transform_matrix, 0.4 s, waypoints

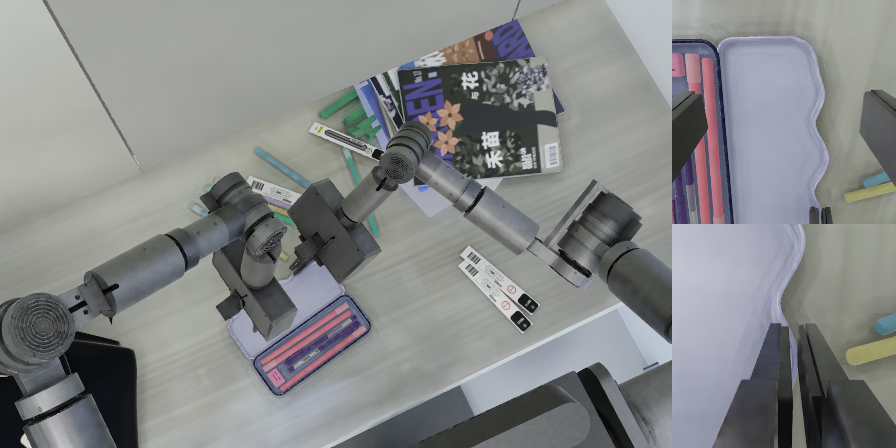R 448 55 34, -8 62 -78, 98 20 6, 3. L 392 164 125, -3 21 -98, 98 20 1, 56. Camera 55 158 1535, 28 -12 -95, -40 -91 0
right matrix: -0.193 0.978 -0.078 0.448 0.762 0.199 0.616 0.055 0.618 0.059 -0.784 0.034; gripper: 0.003
left matrix: -0.199 0.979 -0.034 0.392 0.957 0.202 0.207 0.164 0.209 0.009 -0.978 0.125; gripper: 0.056

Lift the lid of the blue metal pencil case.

right matrix: -0.458 0.849 0.262 0.430 0.708 0.170 0.686 0.050 0.538 0.500 -0.679 0.067; gripper: 0.000
left matrix: -0.195 0.980 -0.034 0.393 0.958 0.198 0.209 0.156 0.211 0.008 -0.977 0.115; gripper: 0.057
